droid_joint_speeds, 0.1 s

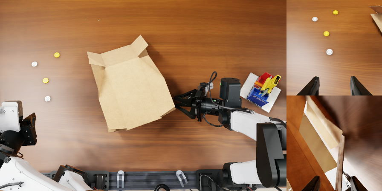R joints 1 92 24 14 -62 66, 264 -92 70, 25 89 -38, -54 -20 -82, 35. L joints 66 52 44 -55 43 53, 187 379 191, 76 1 -65, 1 -100 0, 36. Camera 29 37 896, 30 -1 -95, -1 -100 0

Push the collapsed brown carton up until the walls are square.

[0.20, 0.12, -0.04, 0.42, 0.14, 0.33, 0.61, 0.00, 0.00, 0.00, 0.00, 0.00, 0.00, 0.61]
